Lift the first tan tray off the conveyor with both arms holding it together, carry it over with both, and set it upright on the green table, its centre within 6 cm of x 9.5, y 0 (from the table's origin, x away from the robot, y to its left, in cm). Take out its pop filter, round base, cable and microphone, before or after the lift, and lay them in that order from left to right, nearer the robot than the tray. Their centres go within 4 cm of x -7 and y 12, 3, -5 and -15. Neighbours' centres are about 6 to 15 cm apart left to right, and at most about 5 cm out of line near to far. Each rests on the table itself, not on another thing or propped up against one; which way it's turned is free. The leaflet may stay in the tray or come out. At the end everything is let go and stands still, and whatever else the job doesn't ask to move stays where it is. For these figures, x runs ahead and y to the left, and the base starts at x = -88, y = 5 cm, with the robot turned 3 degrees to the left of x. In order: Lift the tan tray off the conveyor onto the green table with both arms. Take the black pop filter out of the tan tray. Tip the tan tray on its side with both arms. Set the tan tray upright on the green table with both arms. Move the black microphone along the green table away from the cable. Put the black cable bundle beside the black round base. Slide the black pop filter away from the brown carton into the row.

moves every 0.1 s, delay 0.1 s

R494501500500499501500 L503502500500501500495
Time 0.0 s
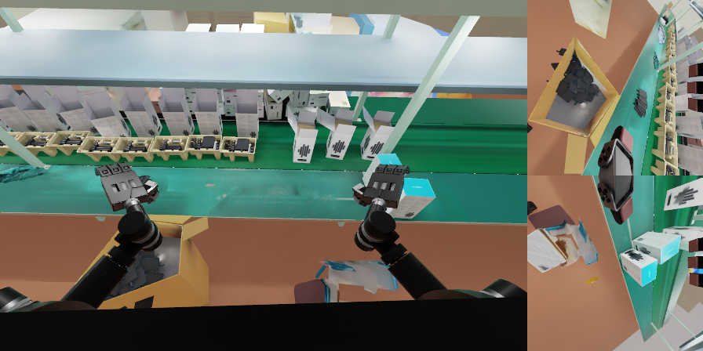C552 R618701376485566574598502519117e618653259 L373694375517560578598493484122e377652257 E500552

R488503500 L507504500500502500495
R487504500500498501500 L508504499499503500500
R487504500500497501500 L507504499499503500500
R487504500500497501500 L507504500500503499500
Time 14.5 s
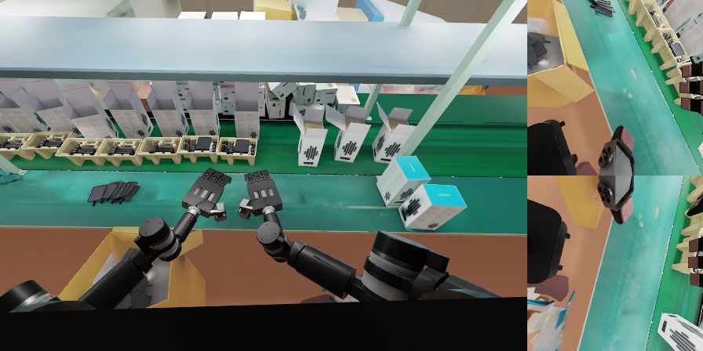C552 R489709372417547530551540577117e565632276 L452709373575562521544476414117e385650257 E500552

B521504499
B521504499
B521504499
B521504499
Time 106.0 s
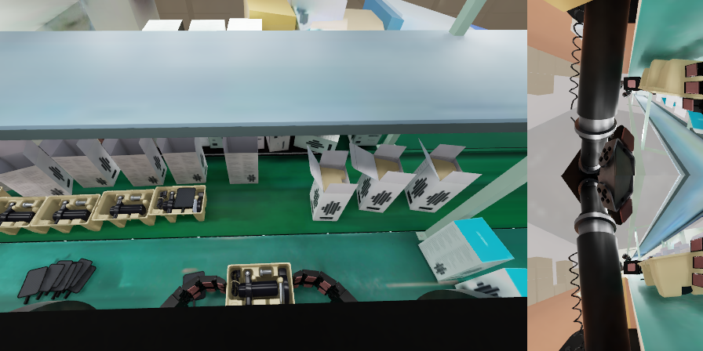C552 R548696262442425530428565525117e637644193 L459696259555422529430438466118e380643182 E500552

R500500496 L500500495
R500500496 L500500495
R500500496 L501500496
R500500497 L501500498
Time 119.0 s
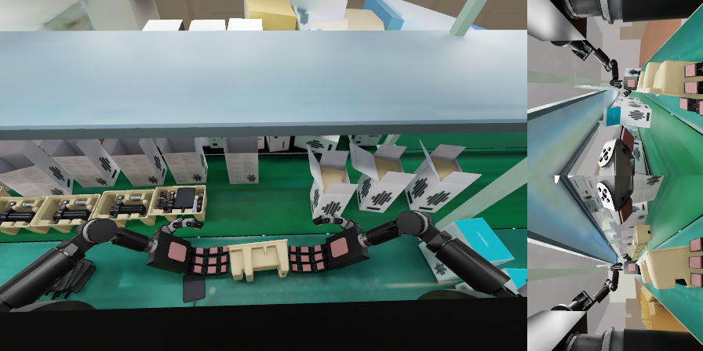C553 R547690329440528575432531434117e656641263 L455691326553523582426465557118e351641252 E500552

R503500500 L495500499
R505499500 L490499499
R502497498502499500500 L494498494502499501500
R499496496504498500500 L500497489504498501500
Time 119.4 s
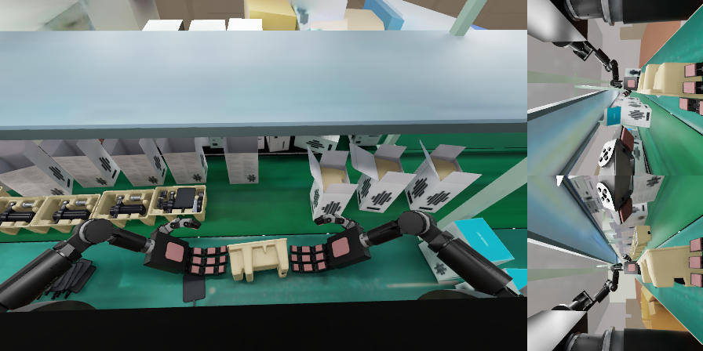C553 R548690330440528575432531434117e657641262 L453690325553523582426465557118e349640251 E500552

R499497495505497500500 L502497486505498501500
R500497495505497500500 L501497487505498501500
R500498495505498500500 L501498487505498500500
R500499497503499500500 L501498491503499500500
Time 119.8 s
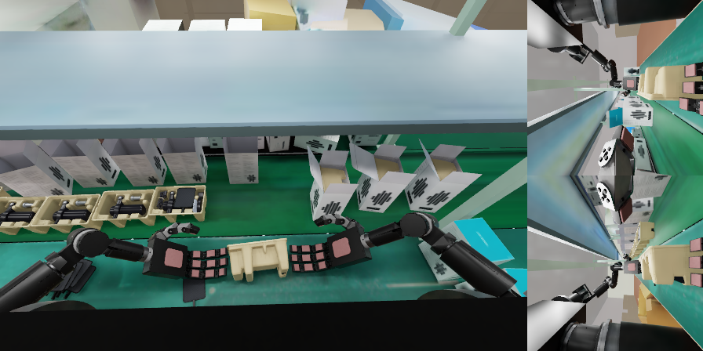C553 R547688327437522574435536434117e658641261 L454688320549517586424460551118e346640244 E500552

R500499497502499500500 L501499492502499501500
R499498497503498500500 L501498492504498500500
R499498497503499500500 L501499491504499500500
R500498497503499500500 L500499492502499501500
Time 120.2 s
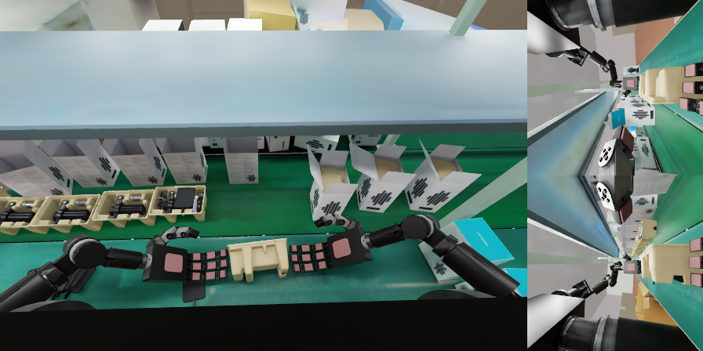C553 R547687326435519574436538434117e659640260 L454687316547513587423457548118e344641239 E500552

R500498497503498500500 L500499493502499501500
R500499498503499500500 L501499494503499500500e501503488
R500499498 L501499495502499500500e501503488
R500499497502499500500 L501499494502499500500
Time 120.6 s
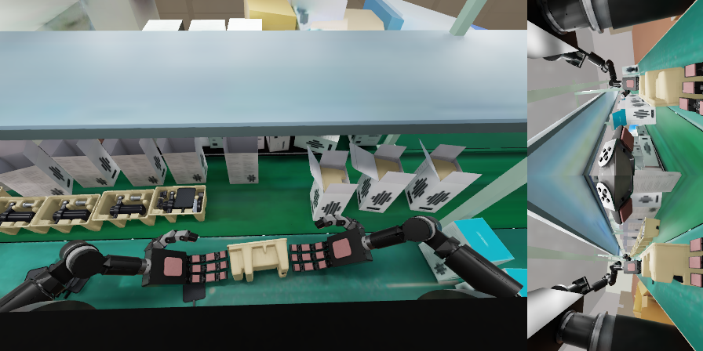C553 R547686325434515573437542434117e660640258 L454687314545510589423454545118e344641235 E500552

R500499498 L501499495
R500500499501499500500 L500500496501499500500
R499500499 L500500497
R500499499501500500500 L500500497501499500500
